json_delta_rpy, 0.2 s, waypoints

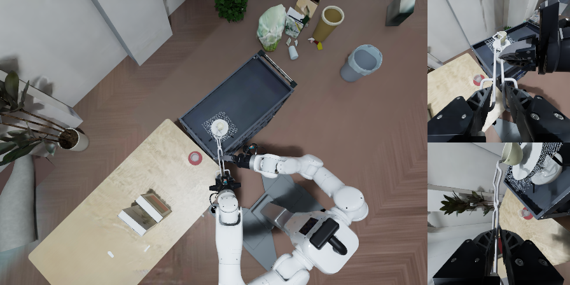R 552 36 317, 75 46 -47, -37 -30 -88, 5. L 486 104 332, 48 -39 -78, -62 -78 0, 23. Camera 493 166 1544, 12 -12 -99, -71 -71 0

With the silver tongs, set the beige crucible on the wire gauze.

{"right": {"position": {"x": 0.9, "y": -2.0, "z": -10.5}, "rotation": {"roll": -0.2, "pitch": 0.1, "yaw": -0.1}, "grip": 0.00}, "left": {"position": {"x": 0.3, "y": -1.5, "z": -11.1}, "rotation": {"roll": 0.2, "pitch": 0.1, "yaw": 0.1}, "grip": 0.00}}
